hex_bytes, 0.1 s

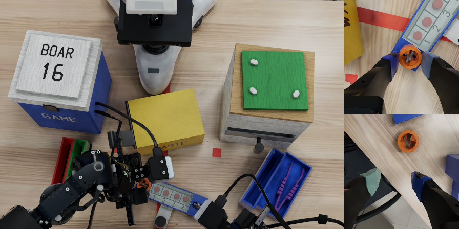R 104 863 46, -21 96 17, 62 0 78, 40. L -58 873 152, 35 94 6, 18 -1 -98, 28. Camera 903, 0 94 33, 100 0 0

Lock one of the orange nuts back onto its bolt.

8008008008008008009928017FA8017B77F98F0FFF
